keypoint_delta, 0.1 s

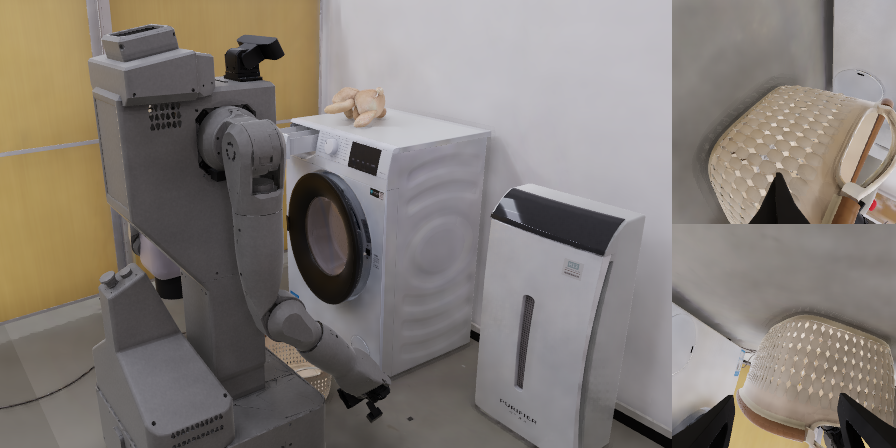R 43 1180 1689, -34 58 74, -80 24 -55, 64. L -274 1180 2011, 83 55 -6, 55 -82 11, 0. Camera 1294, 0 34 94, 100 0 0

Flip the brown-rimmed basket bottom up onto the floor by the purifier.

R507503499494501498502500502 L505504500500500500500500500
